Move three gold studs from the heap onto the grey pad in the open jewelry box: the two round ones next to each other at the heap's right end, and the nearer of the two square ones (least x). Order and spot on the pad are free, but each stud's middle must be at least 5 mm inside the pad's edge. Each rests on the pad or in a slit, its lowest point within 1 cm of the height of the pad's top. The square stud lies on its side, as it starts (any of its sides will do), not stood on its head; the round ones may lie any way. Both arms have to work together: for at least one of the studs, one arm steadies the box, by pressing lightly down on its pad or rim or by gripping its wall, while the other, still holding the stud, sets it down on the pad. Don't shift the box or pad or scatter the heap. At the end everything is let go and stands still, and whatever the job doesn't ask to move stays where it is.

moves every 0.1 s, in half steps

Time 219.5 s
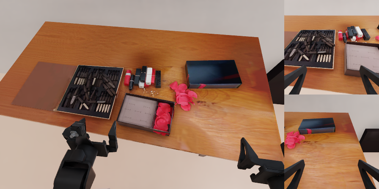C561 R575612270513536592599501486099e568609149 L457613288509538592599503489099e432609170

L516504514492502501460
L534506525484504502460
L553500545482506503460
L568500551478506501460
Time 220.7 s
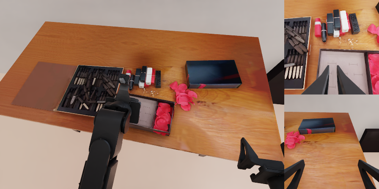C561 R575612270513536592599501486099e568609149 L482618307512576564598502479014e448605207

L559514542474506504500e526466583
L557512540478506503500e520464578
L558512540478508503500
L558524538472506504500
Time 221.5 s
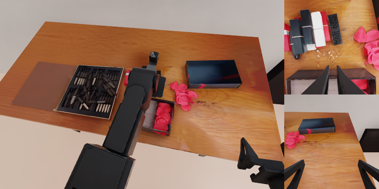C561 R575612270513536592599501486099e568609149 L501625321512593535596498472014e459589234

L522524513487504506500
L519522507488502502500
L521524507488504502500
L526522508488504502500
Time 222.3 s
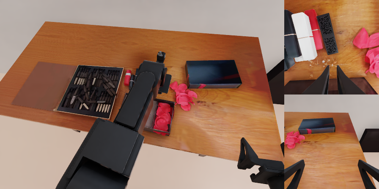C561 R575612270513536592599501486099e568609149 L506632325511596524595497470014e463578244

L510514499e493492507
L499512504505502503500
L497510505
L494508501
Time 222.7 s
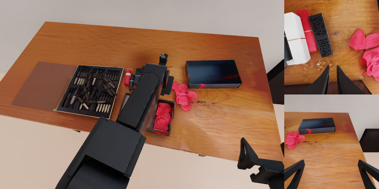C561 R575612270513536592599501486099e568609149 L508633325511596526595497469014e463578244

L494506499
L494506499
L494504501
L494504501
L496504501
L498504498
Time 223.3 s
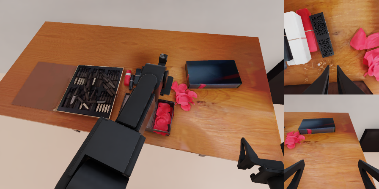C561 R575612270513536592599501486099e568609149 L507633325511596526595497469014e463578245

hold
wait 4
L498504500
L498510500
L496510499
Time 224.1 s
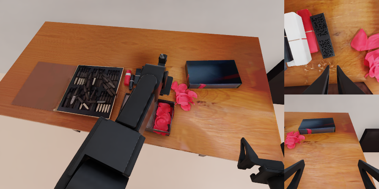C561 R575612270513536592599501486099e568609149 L507634325511596526595497469014e463578245

L495514497
L498516498
L499514496
L501510496
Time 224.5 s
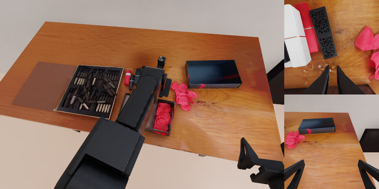C561 R575612270513536592599501486099e568609149 L506637325510596526595498470014e463578245

L504502497
hold
L504498499
L504498499
L504498499
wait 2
L504504499502500498500
L506508501
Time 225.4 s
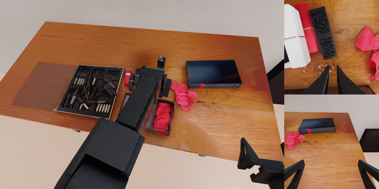C561 R575612270513536592599501486099e568609149 L506637325511596527595498470014e463578245

L504512499501500496500
L501518496
L499514496
L497510496
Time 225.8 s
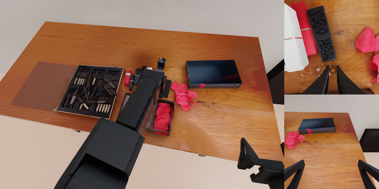C561 R575612270513536592599501486099e568609149 L506639325512595528595497469014e463578245

L498506498
L500504498
L501504496
L500504498
hold
hold
L500504498
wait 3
L500502498500502500495
L500502498500500500495
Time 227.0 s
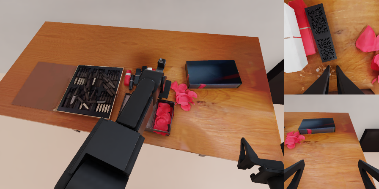C561 R575612270513536592599501486099e568609149 L506639325513595527595496469010e463578245

L500500500500500500495
L500498502500500500495
L500500500500500500495
L500502498500500500495
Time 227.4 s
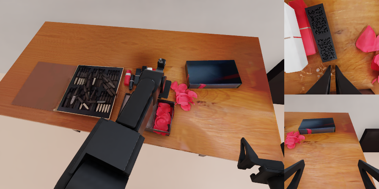C561 R575612270513536592599501486099e568609149 L506639325513595527595496469008e463578245

L500502498500500500507
hold
hold
hold
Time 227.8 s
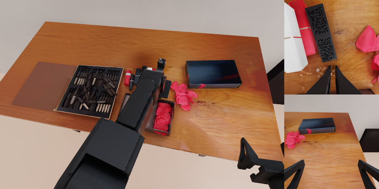C561 R575612270513536592599501486099e568609149 L506639325513595527595496469008e463578245

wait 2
L500492502
L501488504
L503476510504500501500
L506464515506498501500
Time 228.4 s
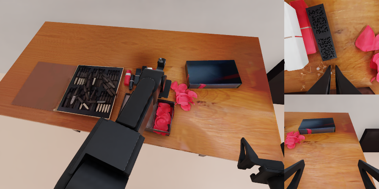C561 R575612270513536592599501486099e568609149 L506638325512596527595496470008e463578244

L498456502510500499500
L488454486510500499500
L476450471512500500500
L464444463512500502500e445546458
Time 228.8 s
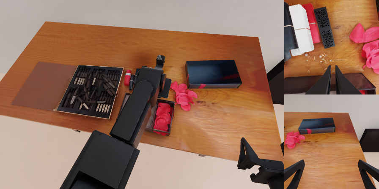C561 R575612270513536592599501486099e568609149 L504630320512595529596496471008e459585238

L464436461516500500500e439544456
L465436457520502499500
L469476454516500500500
L475510455512502500500
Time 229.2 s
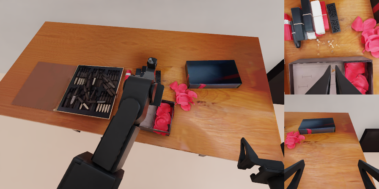C561 R575612270513536592599501486099e568609149 L498622312514592538596498471008e449593229

L476524461506502501500
L480514477
L486506486506500501500
L488504486506500501500
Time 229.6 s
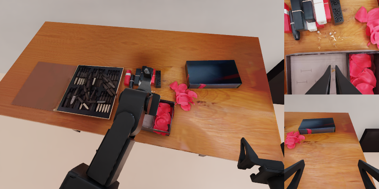C561 R575612270513536592599501486099e568609149 L495625307514590540596498471008e446597223

L485514478e473508482
L483516482503500504500e472506486
L488506490
L495506493
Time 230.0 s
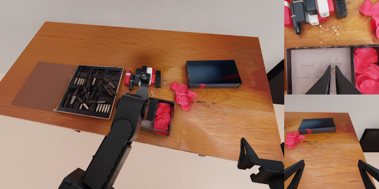C561 R575612270513536592599501486099e568609149 L493628305513590541596499471008e443598221

L499510496
L497516496
L497522494
L497522492
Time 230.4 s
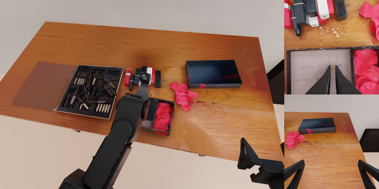C561 R575612270513536592599501486099e568609149 L493628305513589543596500471008e443598221

L497520492
L499512494
L499510494
L499508494
L499508494
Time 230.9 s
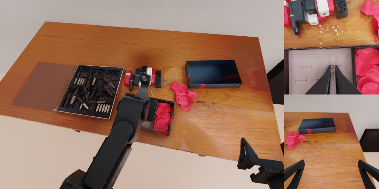C561 R575612270513536592599501486099e568609149 L493629305513590542596500471008e443598221

L499508496
L497506496
L498502498
hold
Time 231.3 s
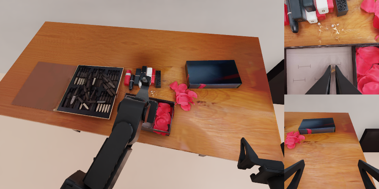C561 R575612270513536592599501486099e568609149 L493630304513590542596500471008e443598220

hold
hold
L498498500502500500514
L498498502502500500507
hold
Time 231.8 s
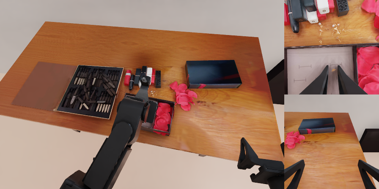C561 R575612270513536592599501486099e568609149 L493631304513590542596500471016e442598220

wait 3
L500498500
L500496498
L500484500
L500470500
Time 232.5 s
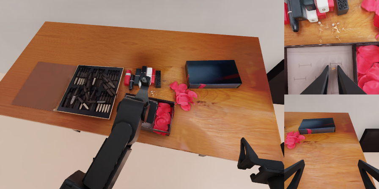C561 R575612270513536592599501486099e568609149 L493630304513590541596500471015e443598221

L507456517498500500500
L513448534496498501500
L525448559492496501500
L534458566486496502500
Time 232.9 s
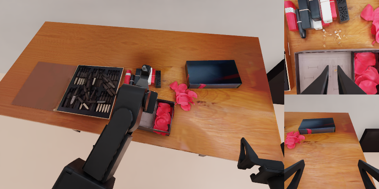C561 R575612270513536592599501486099e568609149 L493623309509593535596501472015e445593228

L541486559479496505500
L536506553475494506500
L528526540471494508500e548424576
L523534529469496509500e544422568
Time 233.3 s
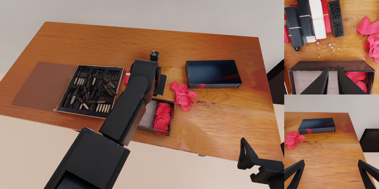C561 R575612270513536592599501486099e568609149 L499624319505598519597500475015e454581242

L507524517481498511500
L509524505486496504500
L512524502488498500500
L512524498486500502500
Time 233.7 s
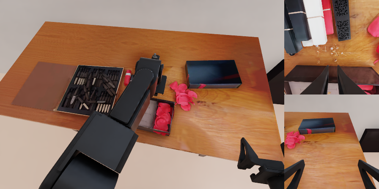C561 R575612270513536592599501486099e568609149 L499631320500600509597502476015e459574248

L513502506494500501500
L513498504
L514504502497500496500
L516506500495500497500e510476515
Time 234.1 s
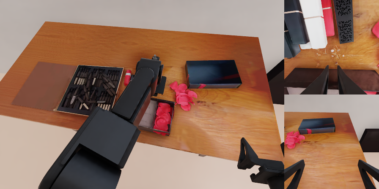C561 R575612270513536592599501486099e568609149 L499634320501600506597500477015e460572249

L514504500e511474517
L501500508501502506500
L503498506
L507494503
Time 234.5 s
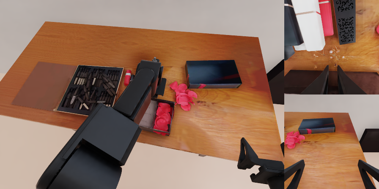C561 R575612270513536592599501486099e568609149 L499636319500600505597501477015e461569251

L513490506
L513488506
L513488504
L517486506
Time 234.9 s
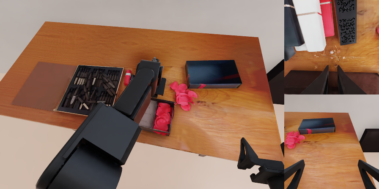C561 R575612270513536592599501486099e568609149 L499636320500600505597501477015e461569251

L515488504
L509492503
hold
hold
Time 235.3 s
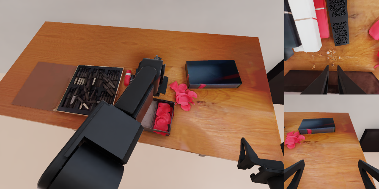C561 R575612270513536592599501486099e568609149 L501634320500600506597501476015e462568251

hold
L498506500500500498500
L500512500
L496514501500500498500
L502514500499500496500
